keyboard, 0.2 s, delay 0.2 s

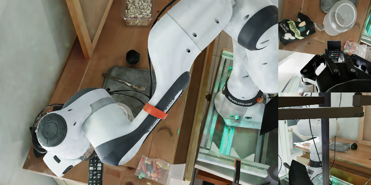R -126 978 343, 15 97 21, 99 -15 -1, 42. Camera 1122, 0 87 49, 100 0 0

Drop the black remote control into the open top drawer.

> d45 w24 i6 e4 j2 x40
